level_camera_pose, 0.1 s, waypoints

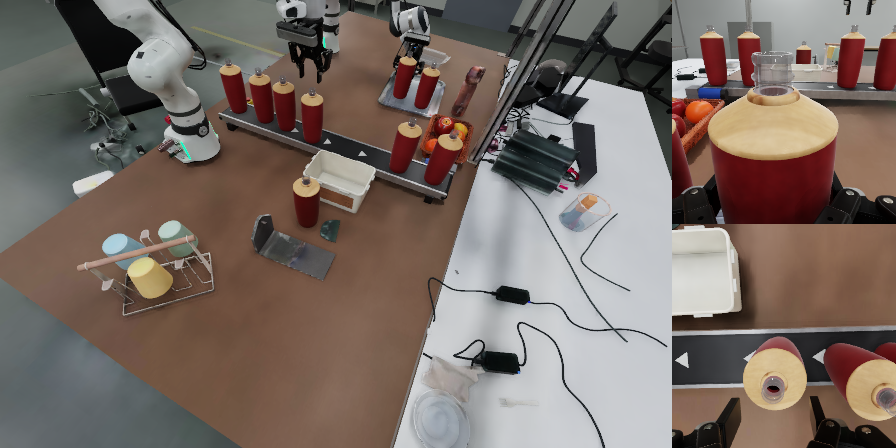R -57 467 936, 0 100 0, -91 0 42, 60. L 365 640 1359, -36 25 -90, -93 -1 37, 77. Camera 772, 5 81 59, 100 -6 0
R486617484500600500409500542060 L591660590464525410407499537077

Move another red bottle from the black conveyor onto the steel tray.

L591665588465526410407500537037
